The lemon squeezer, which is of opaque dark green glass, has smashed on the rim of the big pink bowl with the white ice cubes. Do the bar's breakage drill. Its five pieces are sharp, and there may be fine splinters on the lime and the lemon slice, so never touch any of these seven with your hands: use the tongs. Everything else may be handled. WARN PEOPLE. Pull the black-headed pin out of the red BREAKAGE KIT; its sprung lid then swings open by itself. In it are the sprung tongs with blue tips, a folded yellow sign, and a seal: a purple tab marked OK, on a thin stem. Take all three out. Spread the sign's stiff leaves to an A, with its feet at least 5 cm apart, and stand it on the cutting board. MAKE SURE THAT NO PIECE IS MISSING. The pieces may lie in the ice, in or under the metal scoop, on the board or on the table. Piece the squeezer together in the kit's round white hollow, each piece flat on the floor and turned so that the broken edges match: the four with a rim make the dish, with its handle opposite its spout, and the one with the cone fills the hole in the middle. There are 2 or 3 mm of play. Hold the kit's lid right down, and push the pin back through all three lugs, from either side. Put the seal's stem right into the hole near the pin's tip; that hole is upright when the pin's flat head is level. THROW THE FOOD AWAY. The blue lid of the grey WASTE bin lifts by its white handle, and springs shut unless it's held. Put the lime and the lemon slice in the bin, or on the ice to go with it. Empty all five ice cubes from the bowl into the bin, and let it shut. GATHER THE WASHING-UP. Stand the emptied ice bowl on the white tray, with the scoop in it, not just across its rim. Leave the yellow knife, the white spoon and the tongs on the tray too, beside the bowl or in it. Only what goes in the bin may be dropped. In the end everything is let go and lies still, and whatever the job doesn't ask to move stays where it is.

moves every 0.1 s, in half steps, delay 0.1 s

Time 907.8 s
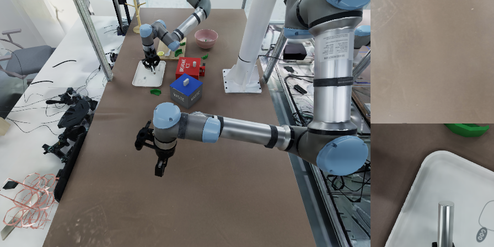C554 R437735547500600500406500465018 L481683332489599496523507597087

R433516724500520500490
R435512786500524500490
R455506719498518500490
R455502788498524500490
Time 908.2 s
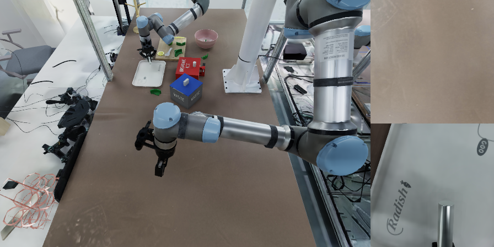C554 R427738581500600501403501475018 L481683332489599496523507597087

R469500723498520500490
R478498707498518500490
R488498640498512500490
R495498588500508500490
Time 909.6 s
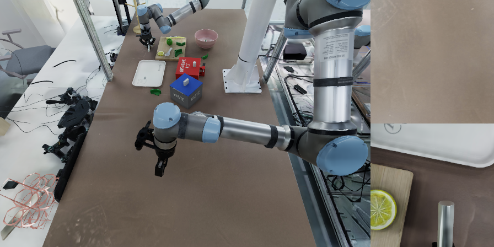C554 R422738619501600501401501486018 L481683332489599496523507597087

R500518494
R502518490
R502518490
R502516490
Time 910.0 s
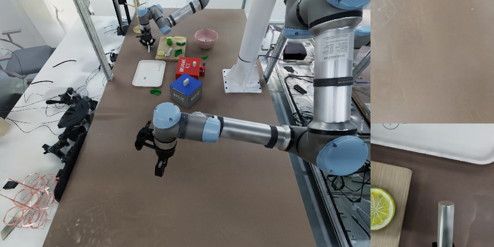C554 R422740619501600501401501487018 L481683332489599496523507597087

R502516490
R502514490
R502514490
R502512490
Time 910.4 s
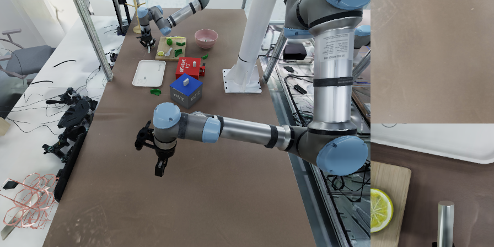C554 R422742619501600501401501487018 L481683332489599496523507597087

R502512492
R500510492
R500510492
R500510490
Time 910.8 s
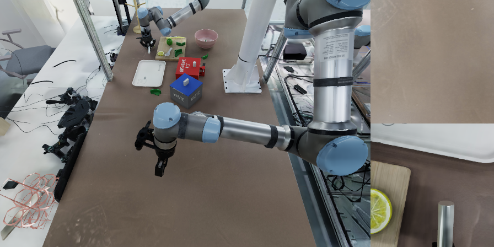C554 R422743619501600501401501487018 L481683332489599496523507597087

R502510490
R502510490
R502510490
R502510490
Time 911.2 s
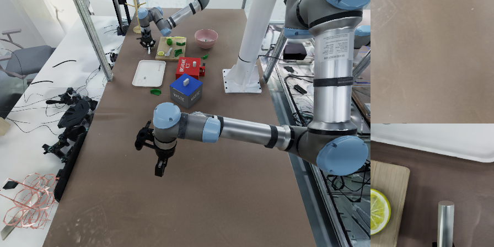C554 R422744619501600501401501487018 L481683332489599496523507597087

R502510490
R502508490
R502506490
R502504490
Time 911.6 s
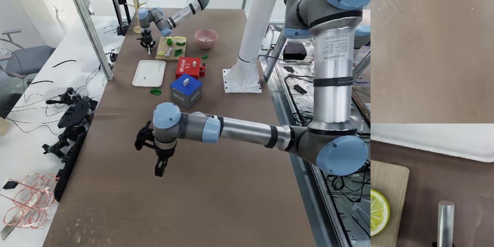C554 R422745619501600501401501487018 L481683332489599496523507597087

R502502492
R502502492
R500502494
R500500496
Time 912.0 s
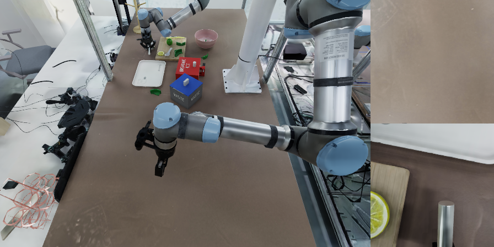C554 R422745619501600501401501486018 L481683332489599495523507597087

hold
hold
R500500498498500500515
R500500498500500500515
R500500498500500500515
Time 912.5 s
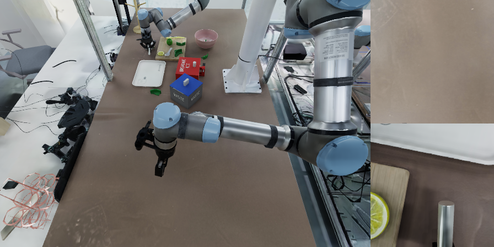C554 R422745619500600500401501486018 L481683332489599495523507597087

R500500498500500500515
R500500498500500500507
hold
hold
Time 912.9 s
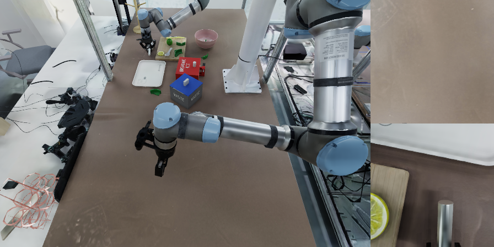C554 R422745618500600500401500486032 L481683332489599495523507597087

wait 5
R500488500
R500476502
R500474502
R500466504
R498462508
R498456508
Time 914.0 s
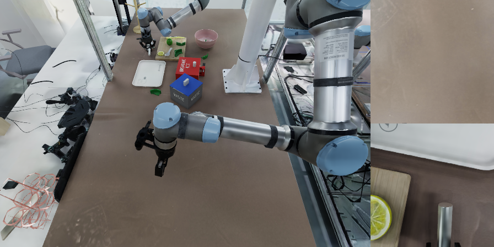C554 R422742617500600500401501486032 L481683332489599495523507597087

R500456508
R500456508
R500456508
R498466508
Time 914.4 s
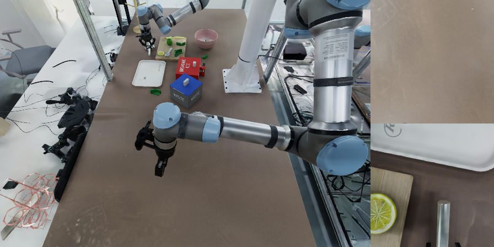C554 R422738617500600500401501486032 L481683332489599495523507597087

R498476508
R498486508
R498492508
R498496506
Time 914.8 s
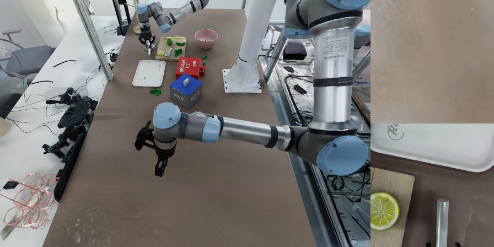C554 R422734617500600500401501486032 L481683332489599495523507597087

R498496506
R500498504
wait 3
R508496506500502500500
R532484513500510500500
R567468524500522500500
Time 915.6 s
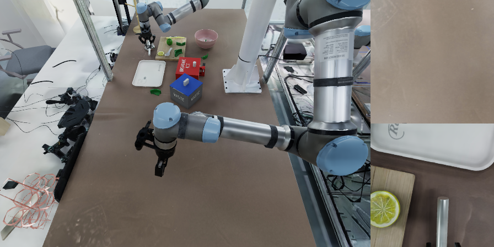C554 R423734618500600500401500486032 L481683332489599495523507597087

R605448533500532500500
R633432540500540500500
R643424542500540500500
R627434534500534500500
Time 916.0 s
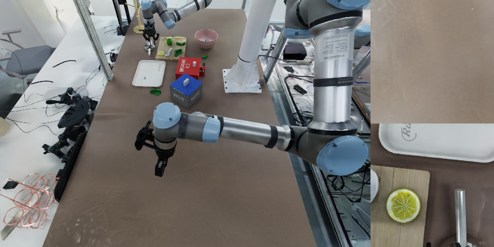C554 R433728622500600500400500498032 L481683332489599495523507597087

R593452523500524500500
R558472512500514500500
R532486505500506500500
R516496502
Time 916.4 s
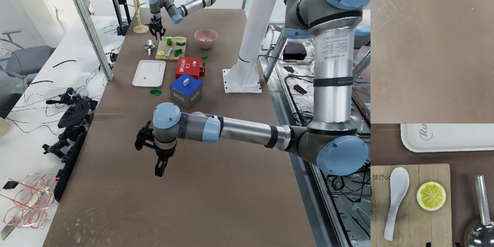C554 R445721625500600500400500509032 L481683332489599495523507597087

R508500500
R504502498
R504502498
R502504498
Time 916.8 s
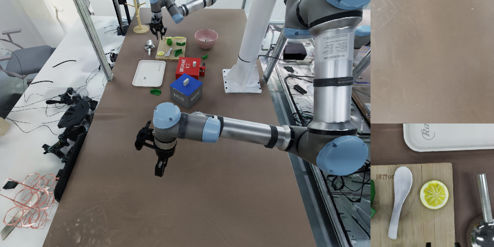C554 R446721626500600500400500510032 L481683332489599495523507597087

R502504498
R502504498
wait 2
R516508504500504500500
R550522514500516500500
R595536529500528500500
R635544540500540500500
R653542545500544500500
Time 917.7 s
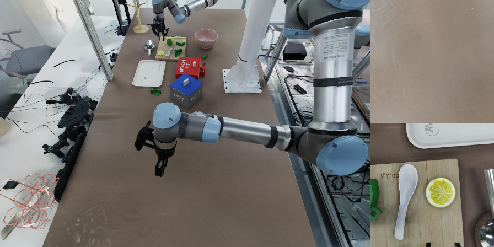C554 R452723627500600500401500515032 L481683332489599495523507597087

R637532540500538500500
R599520527500528500500
R563510516500518500500
R532504507500510500500
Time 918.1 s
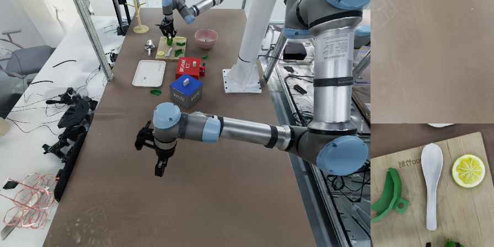C554 R468728632501600500405500531032 L481683332489599495523507597087

R516500504
R506500502
hold
hold
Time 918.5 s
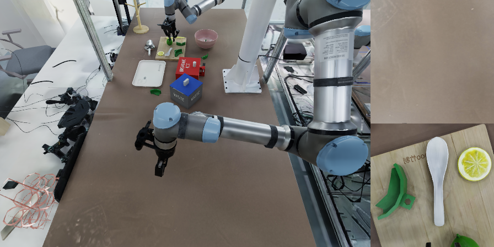C554 R471728633501600500406500534032 L481683332489599495523507597087

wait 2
R496504488
R493510478
R491514470500498502500
R489518462
R487520460
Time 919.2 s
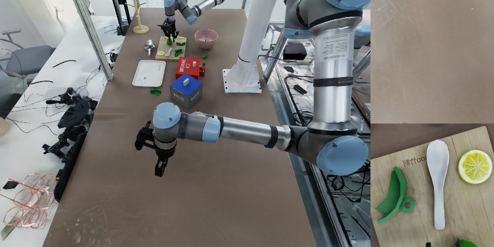C554 R470729631500600500406500534032 L481683332489599495523507597087

R487522458
R485522456
R485522456500498500500
R487522456
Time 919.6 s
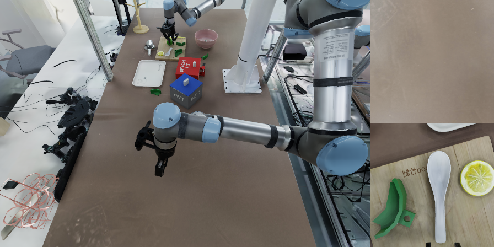C554 R469732626500600500406500533032 L481683332489599495523507597087

R489518464
R489518468
R489518470
R489518470
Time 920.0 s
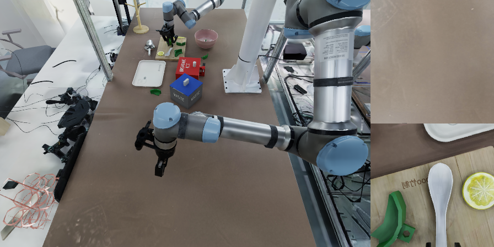C554 R468734622500600500406500533032 L481683332489599495523507597087

R491518470
R491516472
R491514474500498500500
R493514476
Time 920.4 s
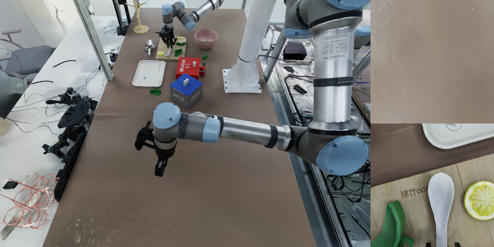C554 R467736619500600500405500533032 L481683332489599495523507597087

R493512478
R493510482
R496512486
R496512488
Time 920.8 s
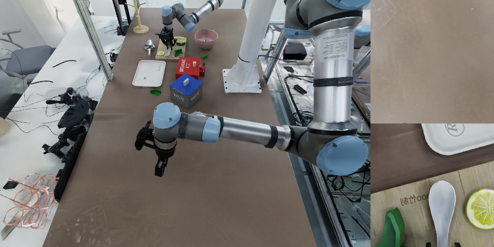C554 R466738616500600500405500532032 L481683332489599495523507597087

R496512492
R498512492
R498512494
R498512494
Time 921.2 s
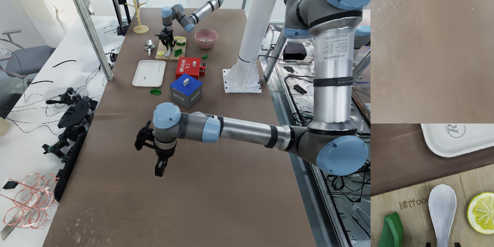C554 R466739615500600500405500532032 L481683332489599495523507597087

R498510496
R498510496
R498508496
R498506496
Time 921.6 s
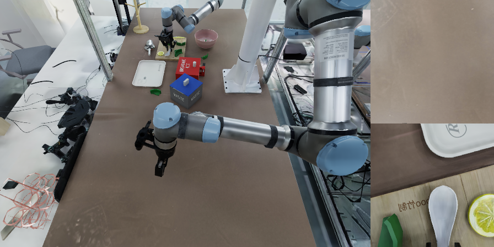C554 R465741615500600500405500532032 L481683332489599495523507597087

R498506496
R498508498
R500508498
R500508498
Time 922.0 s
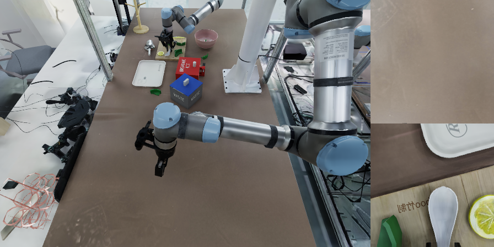C554 R465741615500600500405500532032 L481683332489599495523507597087

R500508498
R500508498
R498508498
R498506498
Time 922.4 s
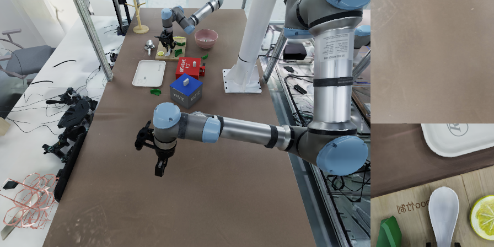C554 R465742615500600500405500532032 L481683332489599495523507597087

R498504498
hold
hold
hold
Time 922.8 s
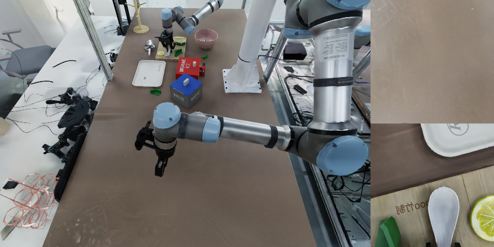C554 R465743615500600500405500532032 L481683332489599495523507597087

hold
R500500500500500500468
R500500500500500500468
R500500500500500500468
R500500500500500500469
